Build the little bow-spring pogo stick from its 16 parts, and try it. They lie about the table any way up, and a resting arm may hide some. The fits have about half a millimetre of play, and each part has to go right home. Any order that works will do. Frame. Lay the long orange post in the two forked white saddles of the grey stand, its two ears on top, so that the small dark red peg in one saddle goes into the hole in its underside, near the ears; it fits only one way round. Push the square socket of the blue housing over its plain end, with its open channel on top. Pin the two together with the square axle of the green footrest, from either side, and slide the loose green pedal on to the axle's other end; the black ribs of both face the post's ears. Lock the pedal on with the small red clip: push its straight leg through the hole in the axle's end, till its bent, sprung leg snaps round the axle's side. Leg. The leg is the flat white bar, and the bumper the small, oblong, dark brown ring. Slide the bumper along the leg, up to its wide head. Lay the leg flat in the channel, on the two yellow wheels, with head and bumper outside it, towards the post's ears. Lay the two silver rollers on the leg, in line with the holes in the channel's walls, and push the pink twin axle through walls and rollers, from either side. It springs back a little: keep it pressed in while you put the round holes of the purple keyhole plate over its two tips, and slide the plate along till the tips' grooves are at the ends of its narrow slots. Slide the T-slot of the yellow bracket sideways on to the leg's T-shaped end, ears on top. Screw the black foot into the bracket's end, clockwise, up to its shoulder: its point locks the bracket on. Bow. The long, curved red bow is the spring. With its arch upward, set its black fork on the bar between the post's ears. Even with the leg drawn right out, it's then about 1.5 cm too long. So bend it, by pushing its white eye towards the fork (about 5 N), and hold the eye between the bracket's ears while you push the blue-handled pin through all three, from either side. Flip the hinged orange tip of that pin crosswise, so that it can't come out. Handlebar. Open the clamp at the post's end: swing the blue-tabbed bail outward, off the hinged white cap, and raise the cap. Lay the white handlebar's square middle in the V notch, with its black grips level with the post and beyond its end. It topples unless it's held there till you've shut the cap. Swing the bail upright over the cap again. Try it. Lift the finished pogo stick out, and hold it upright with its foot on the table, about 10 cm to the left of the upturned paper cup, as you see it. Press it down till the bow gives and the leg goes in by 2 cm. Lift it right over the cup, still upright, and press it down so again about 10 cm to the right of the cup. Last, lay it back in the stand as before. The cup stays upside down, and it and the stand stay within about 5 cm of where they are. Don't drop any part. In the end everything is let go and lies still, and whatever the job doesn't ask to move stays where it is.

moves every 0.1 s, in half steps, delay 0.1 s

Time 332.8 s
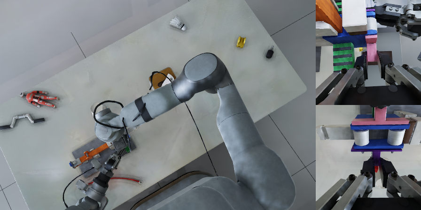C576 R455812305488597520413500451012e538703324 L466812290553504585499400505016e400728193

R493502495
R490502493
R488502493
R487502490
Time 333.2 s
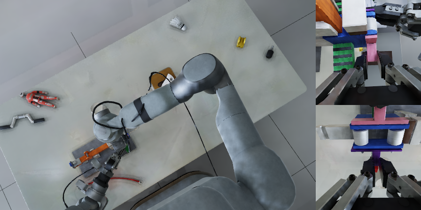C576 R455812305489597521413501451012e538703323 L466811290553504585499400505016e400728193

R487502490
R488502493
R488502493
R488500493
R488500493
R488500493
R488500493
R488500493
R488500493
R488500493
R488500493
R490500493
R490500493
R499500493 L499500502
R507500494
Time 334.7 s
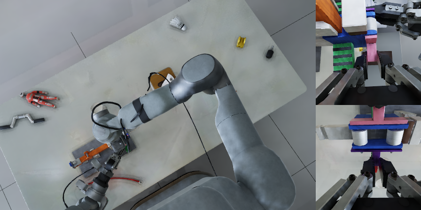C576 R454812305489597521413501451011e537703323 L466811290553504585499400505016e400728193

R506500496
R505500498
R499500497
R497502497 L501500503
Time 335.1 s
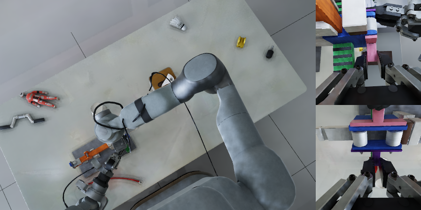C576 R455812304488597520413499451011e538703323 L466811290553504585499400505016e400728193

R493502495
R492504492
R493502491
R494502489 L503500503
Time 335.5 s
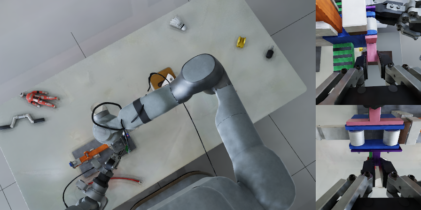C576 R454812304488597521413500451011e537703323 L466812290553504585499400505016e400728193

R492500488 L503500503
R490498489 L503500503
R490500489 L503500503
R489500491 L503500503
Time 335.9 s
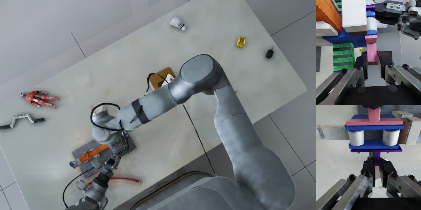C576 R454812304489597521413501451011e536703323 L466812290553504585499400505016e400728193

R490502489 L503500503
R490502489 L503500503
R491502490 L503500503
R491500490 L503500503
R490500489 L503500503
R490500489 L503500503
R491500490 L503500503
R491500490 L503500503
R490500489 L503500503
R490500489 L503500503
R491500490 L503500503
R491500490 L503500503
R490500489 L503500503
R490500489 L503500503
R491500490 L503500503
R491500490 L503500503
R491500490 L503500503
R493500495 L501500503
R496498498
R496498500
R496498498501500503514 L501500503498500499514
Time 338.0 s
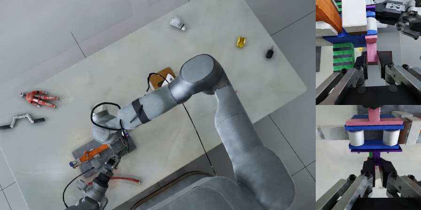C576 R454812304489597521413500451011e536703323 L466812290553504585499400505016e400728193

R496498498501500503512 L501500503498500499512
R498500499500500500509 L502498501500500500509
L507496494
L507496494
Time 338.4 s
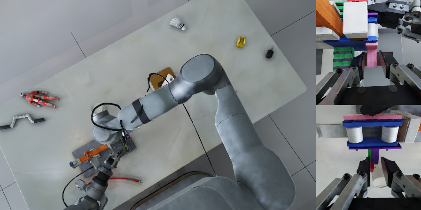C576 R453812304488597521413500451022e537703323 L465812291552505585500400506026e400728193

L507496494
L507496494
L507496494
L507498494
L504500495
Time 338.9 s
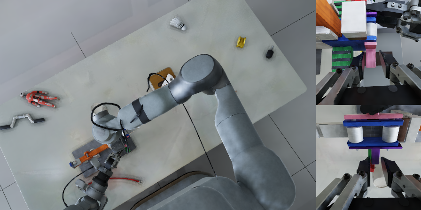C576 R453812304488597521413500451022e536703323 L466812291552504585499400506026e400728193

L504500495
L503500497
L503500497
L503500497
L503500497
L503500497
L503500497
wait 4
R502478494 L489500480
R505456489 L477498462
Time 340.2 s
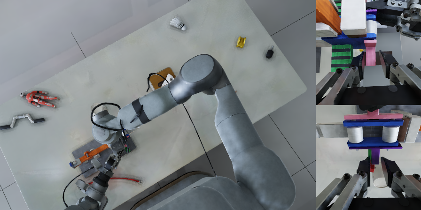C576 R454811303489597521413501451022e537702323 L466811289553503585499400505026e399727192

R508444497499496502500 L471494455498502504500
R515446505500492500500 L474484460500504504500
R538466523502484494533 L476476479503508512525
R549480532503478493533 L480476491507514520525
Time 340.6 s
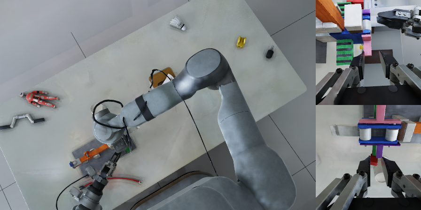C576 R458802303490597520416502445032e541696326 L461809280556506583504400505033e396722188

R556492542504478491522e536454518 L480476500507514520517
R559496541502476490506e535454515 L482482501507514520505
R562498544503476488500 L484486502507514520500
R560500543502478490500 L483488504507512520500e489476491
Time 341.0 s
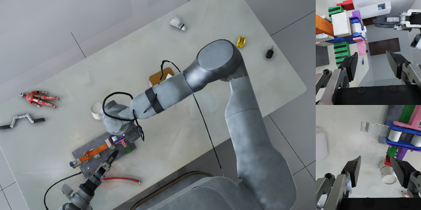C576 R470801312493598520428509432054e548689329 L459805280564511576518402499050e392715187

R558502538502478490500 L485488504507514520500e491476492
R562502544502476490500 L483488508507514520500
R559502541502476490500 L482488512508512521500
R561502541504478491500 L483490508507514520500
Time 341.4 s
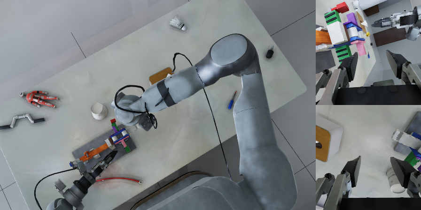C576 R482802320497598520442514420054e556684330 L456804280569518570532406492050e390711187

R561504540502476490500 L485492504507514520500
R561506540503478488500e521454502 L483492508507512520500
R559504541503478488500e511446500 L485494504507514520500
R563502545503476488500 L487492505507516520500
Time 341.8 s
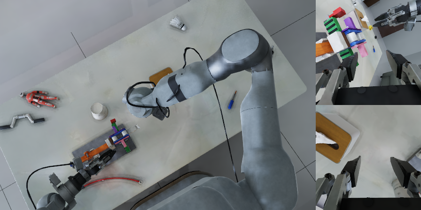C576 R493803327500598521458519411054e562678331 L455803280574525562544412483050e388706187

R562504544502478490500 L483494508507514520500
R561506540502478490500e512454498 L485494509507512520500
R561506540502476490500e502444496 L486494507507514520500
R563502547503478488500 L489492506507514518500
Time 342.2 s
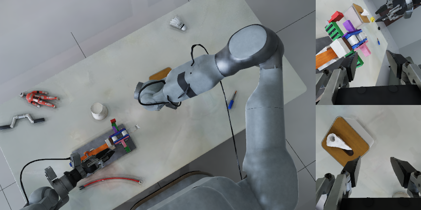C576 R504804335503597522476522405054e566671331 L453802281576534555554420474050e387702188

R565504541503480488500 L485494509507514520500
R563506545503478488500e501460494 L487496505506514522500
R562508538501478487500e485450494 L485494509507512520500
R562504548505476489500 L488494508507514518500
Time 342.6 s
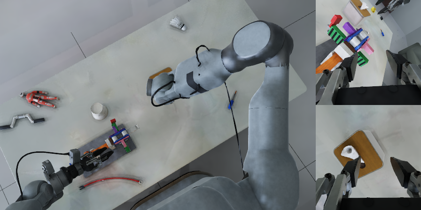C576 R517806343507597524494524403054e567664330 L451801281576543549562430465050e386698188

R564506547502476490500 L488496508507516520500
R565506541500480489500e477458492 L488496508507514520500e498488495
R562506544503480488500e458454491 L488494508507512518500e499490493
R566502550506474487500 L486492512509512519500
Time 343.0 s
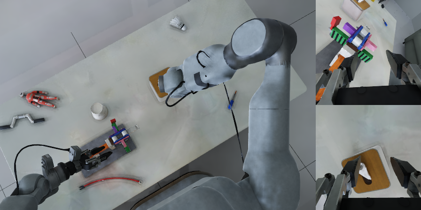C576 R528807351509596526513525404054e564657328 L449801281575552542567441455050e385695189

R566506544503478488500 L488492512508514521500
R565506541502480490500e466476492 L488492512507514520500
R562506544502476490500e457478493 L490496509507514520500
R566504548504476486500 L490496509507514518500
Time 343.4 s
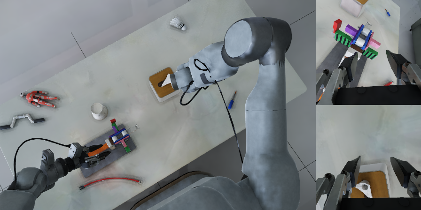C576 R540809359511595530532525409054e558653327 L447801283570561537569454445050e385692189

R565506546503478488500 L491496507507514518500
R564508543501476487500 L490498509507514520500
R566510539501478487500 L492496509507514520500
R563510540502478490500 L493496510507516520500
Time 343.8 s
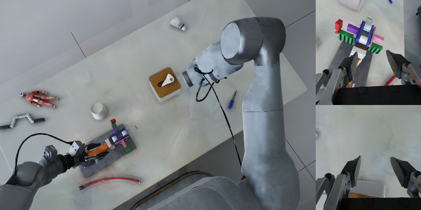C576 R551811368513593534549523416054e556653327 L445801283564569532569466435050e384690190

R565510541500478489500 L494496508507516520500
R566510539501478487500e530516506 L493498510507514518500
R567510542503478488500e541520507 L493498510507514518500
R564512539502480490500 L494500508507516520500
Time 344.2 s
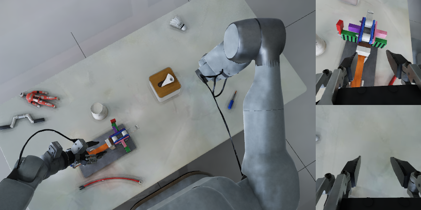C576 R563813377514592537565520427054e559656328 L444802284557577528565479427050e384688192

R561512540500478489500 L496498509507514518500
R565512541500478489500e539522506 L495500511507514518500e500498504
R568512545503478488500e552524505 L494502508507516520500
R561512540502480490500 L499498513507514518500
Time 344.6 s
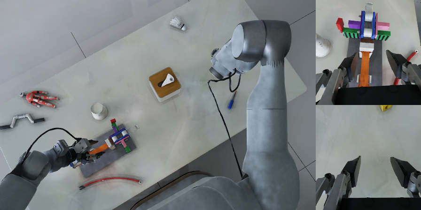C576 R576815386515590541578515439054e564660329 L443803285548584526558491419050e384687194

R552514540501478492500 L506510516506512516500
R566512544502478490500e520528504 L511526516505512513500
R571514542501478487500e521532502 L513532514505510513500
R567516542501478487500 L506520507503504508500
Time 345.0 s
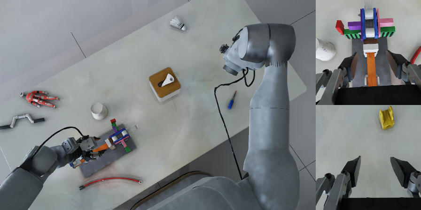C576 R586818394513589544588510454054e568666330 L444807288541588526551501414050e384687198

R564516543503478488500 L504506502
R563514540502480490500
R548510525499488493500
R535514524501492494500
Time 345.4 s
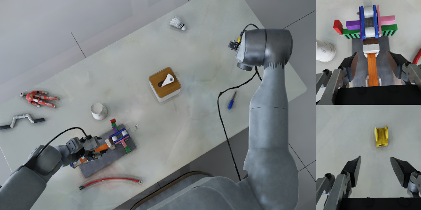C576 R596821401512588546594505466054e570673330 L445807288540588526551502414050e384688200

R525518524502492496500
R525520517500494496500
R520516515499494497500e491530501
R514514513e489526500
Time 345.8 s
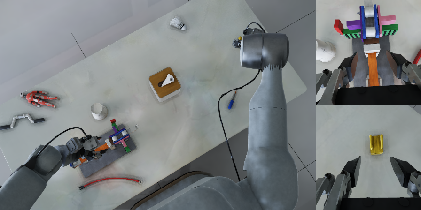C576 R600824406511587547596503471054e570679331 L445807288540588526551502414050e384688200

R518510510500496496500
R516508509
R509508508501496498500
R511508509
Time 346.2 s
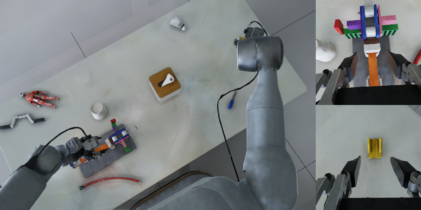C576 R602826408511587548596502474054e569683330 L445807288540588526551502414050e384688200

R513510506499498497500
R509506504
hold
hold
